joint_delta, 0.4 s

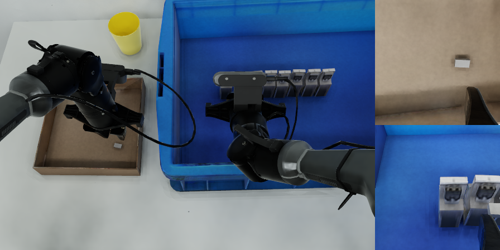R joints 54 109 -52 87 -43 -51, 362 -64 96, 84 -3 -54, -2 -100 2, 15. L joints -19 96 -62 -4 59 -10, 281 193 84, 0 -2 -100, -14 -99 2, 27. Camera -19 -1 715, 45 7 -89, 3 -100 -6

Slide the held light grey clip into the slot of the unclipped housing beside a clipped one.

R487519486482509516497 L502535526515465527501
